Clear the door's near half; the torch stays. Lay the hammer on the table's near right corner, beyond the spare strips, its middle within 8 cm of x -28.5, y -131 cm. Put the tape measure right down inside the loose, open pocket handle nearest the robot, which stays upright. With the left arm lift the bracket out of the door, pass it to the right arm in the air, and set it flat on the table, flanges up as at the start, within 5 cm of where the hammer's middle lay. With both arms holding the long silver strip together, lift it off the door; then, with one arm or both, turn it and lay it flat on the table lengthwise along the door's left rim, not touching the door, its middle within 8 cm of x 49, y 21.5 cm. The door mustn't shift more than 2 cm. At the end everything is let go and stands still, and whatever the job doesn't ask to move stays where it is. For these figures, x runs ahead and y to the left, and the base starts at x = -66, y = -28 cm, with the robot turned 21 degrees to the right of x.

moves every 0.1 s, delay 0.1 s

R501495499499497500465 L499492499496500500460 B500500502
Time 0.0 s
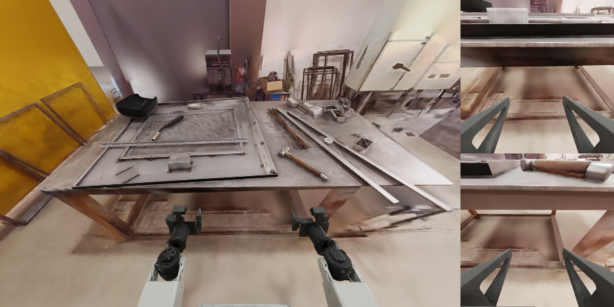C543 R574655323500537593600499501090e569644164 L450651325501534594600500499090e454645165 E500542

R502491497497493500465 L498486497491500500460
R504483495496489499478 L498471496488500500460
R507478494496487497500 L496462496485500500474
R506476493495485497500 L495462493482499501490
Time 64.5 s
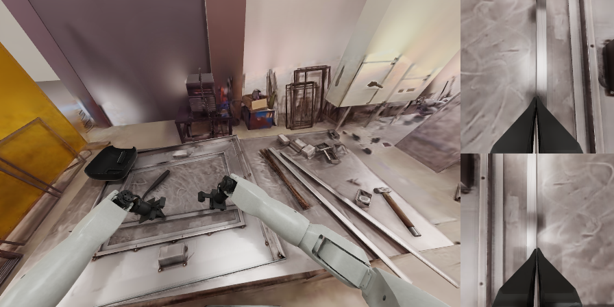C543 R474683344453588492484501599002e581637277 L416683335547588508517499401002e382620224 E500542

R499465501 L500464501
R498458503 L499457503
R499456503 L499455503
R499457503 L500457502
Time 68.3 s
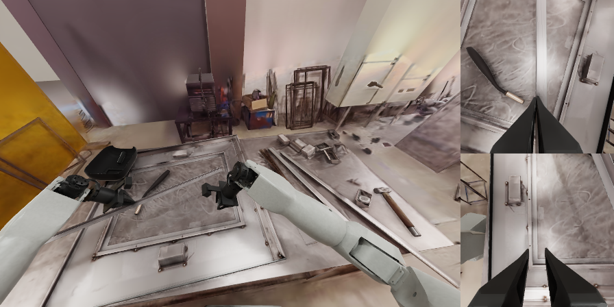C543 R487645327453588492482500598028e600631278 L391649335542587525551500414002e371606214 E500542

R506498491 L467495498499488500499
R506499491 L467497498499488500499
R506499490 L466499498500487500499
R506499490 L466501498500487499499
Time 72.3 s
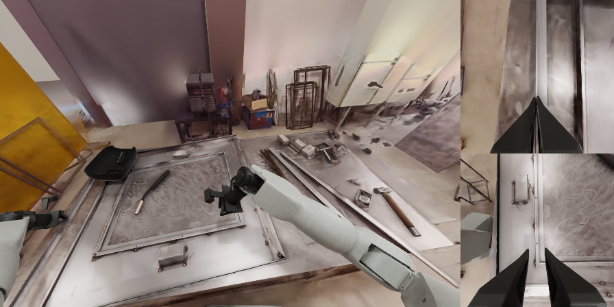C543 R490644322454588492483500599028e604632275 L295684333491588546598500520002e380614238 E500542

L500503502
L500504502
L500505502
L500505502
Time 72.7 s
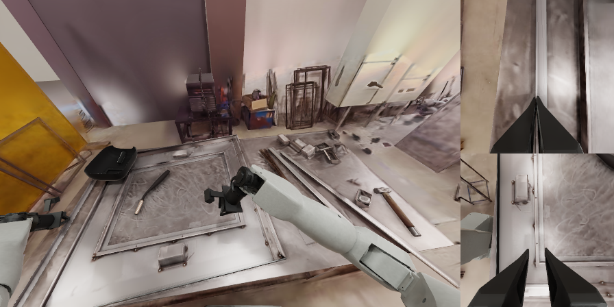C543 R490644322454588492483500599028e604632275 L295687333491588546598500520002e381615240 E500542

L500505502
L500502502
hold
hold
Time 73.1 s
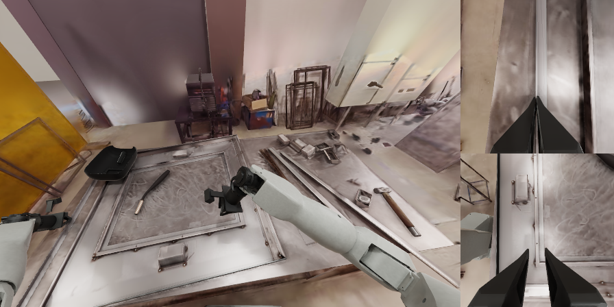C543 R490644322454588492483500599028e604632275 L295688334491588547598499520002e381615241 E500542

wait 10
L500499500500500500527
L500498500500500500527
L500498500500500500519
L500500498
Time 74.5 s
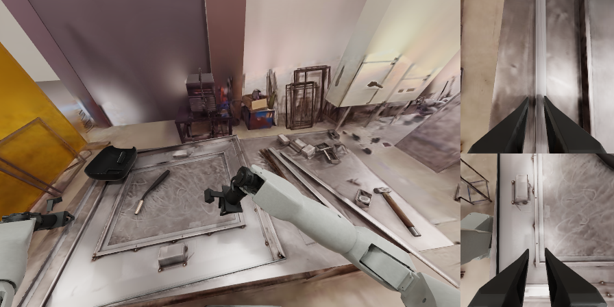C543 R490644322454588492483500599028e604632275 L295687335491588547598500520026e381615241 E500542

L500501497
L500501498
hold
L501491495
L502483490
L503472483
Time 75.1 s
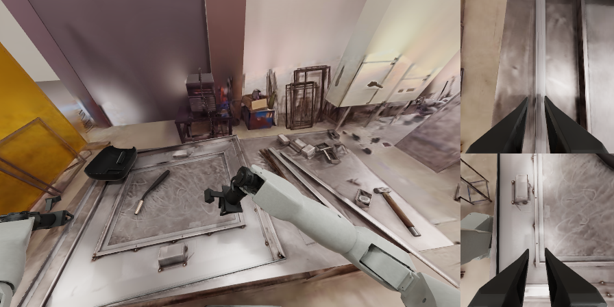C543 R490644322454588492483500599028e604632275 L295683335490587548598500520027e381615238 E500542

L503466477
L505462473e490496454
L506458473e490493454
L505470480e493493468
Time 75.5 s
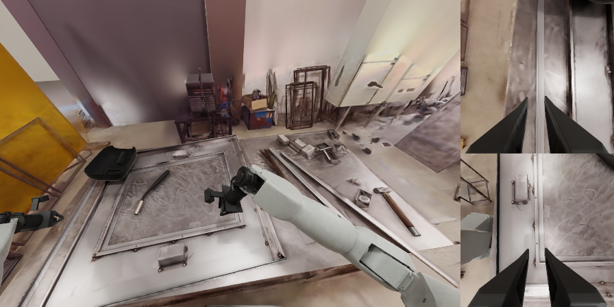C543 R490644322454588492483500599028e604632275 L296673328490587548598500520027e378615227 E500542

L503484487e496495481
L502497495
L502503498
L502502500
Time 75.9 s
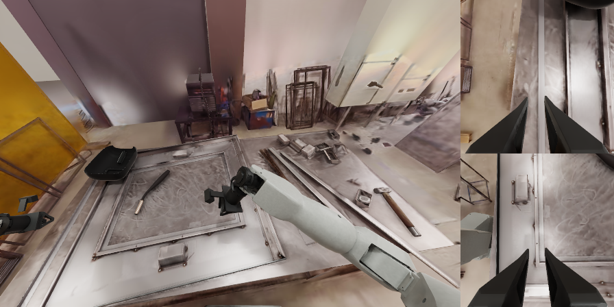C543 R490644322454588492483500599028e604632275 L296666324489587547598501520027e376613220 E500542

L502501500
hold
hold
hold
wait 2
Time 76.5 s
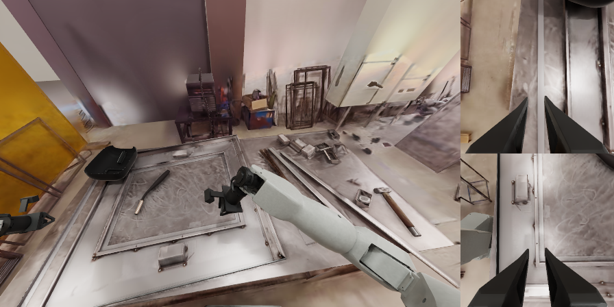C543 R490644322454588492483500599028e604632275 L296667324490588547598501520027e377614220 E500542

hold
hold
hold
hold
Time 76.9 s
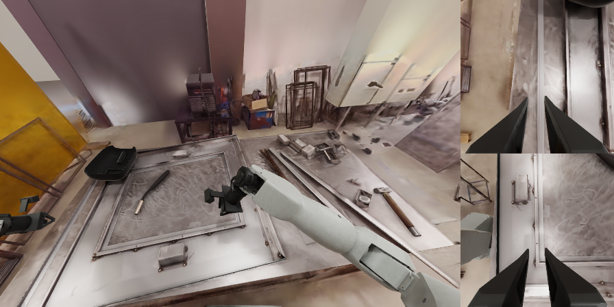C543 R490644322454588492483500599028e604632275 L296667324490588547598501520027e377614220 E500542

hold
hold
hold
hold
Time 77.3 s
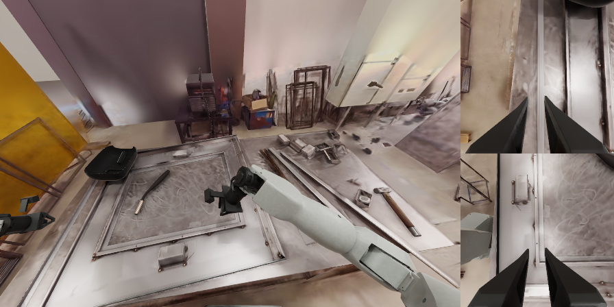C543 R490644322454588492483500599028e604632275 L296667324490588547598501520027e377614220 E500542

done
